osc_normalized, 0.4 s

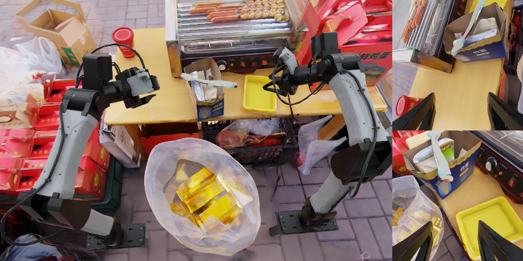R 416 -232 206, 38 67 -63, 84 -53 -6, 54. L 401 172 249, 58 -59 -56, -79 -24 -57, 63. Camera -87 42 816, 48 -1 -88, -7 -100 -2

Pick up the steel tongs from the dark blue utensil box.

[0.082, 0.109, -0.026, 0.031, -0.035, 0.120, -0.09, 0.045, -0.081, 0.022, 0.034, -0.067, -0.122, -0.25]
